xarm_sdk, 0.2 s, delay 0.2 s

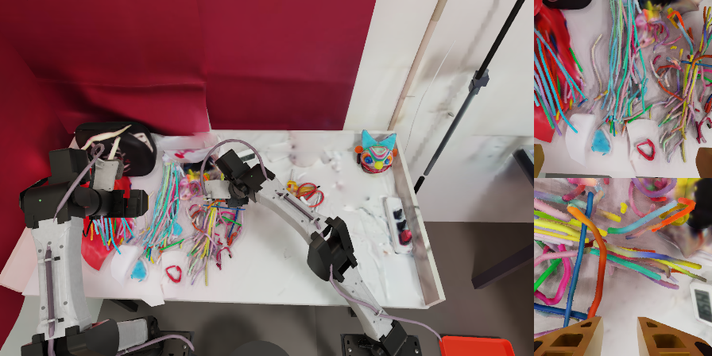R 418 119 126, 37 38 -85, 90 10 43, 20. L 276 355 309, 49 -1 -87, 1 -100 2, 94. Camera -107 -26 981, 56 3 -83, 2 -100 -2
right.set_servo_cartesian([418.0, 118.5, 126.2, 153.1, -17.4, 105.1])
right.set_gripper_position(180)
left.set_servo_cartesian([276.2, 354.5, 309.5, 178.7, -29.4, 1.5])
left.set_gripper_position(850)

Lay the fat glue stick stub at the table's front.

right.set_servo_cartesian([422.4, 58.3, 141.5, 161.5, -21.6, 90.3])
right.set_gripper_position(245)
left.set_servo_cartesian([276.2, 354.4, 309.6, 178.7, -29.5, 1.5])
